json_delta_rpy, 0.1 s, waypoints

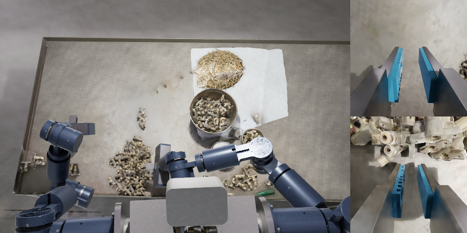R 243 130 25, 2 32 -95, 100 -8 -1, 13. L 398 409 158, 30 -2 -95, 1 -100 2, 16. Camera 21 34 1329, 33 0 -94, -4 -100 -1

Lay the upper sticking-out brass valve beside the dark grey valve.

{"right": {"position": {"x": 1.3, "y": 5.2, "z": -2.4}, "rotation": {"roll": 0.0, "pitch": -0.6, "yaw": 0.2}, "grip": 0.13}, "left": {"rotation": {"roll": 0.0, "pitch": 0.1, "yaw": -0.1}, "grip": 0.17}}
